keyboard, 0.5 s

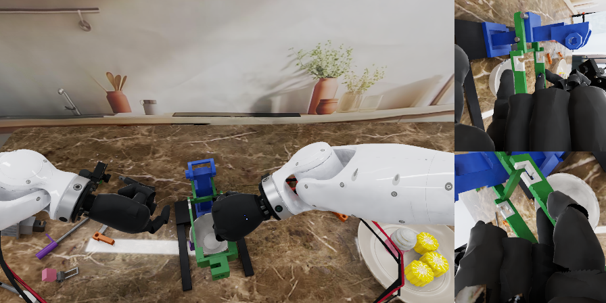R 0 524 291, -8 97 21, 98 4 18, 3, tips 16 -142 191, 20 -146 178, -25 -133 94, -8 -135 88, 8 -125 80. L -158 495 313, 22 78 59, 94 -2 -33, 41, tips -17 123 202, -4 171 195, -23 131 94, -13 128 84, 4 124 76. Camera 625, 0 73 69, 100 0 0

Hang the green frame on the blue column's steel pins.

R> w1 z5 thumb -2 3 2 index -1 -2 2 L> z2
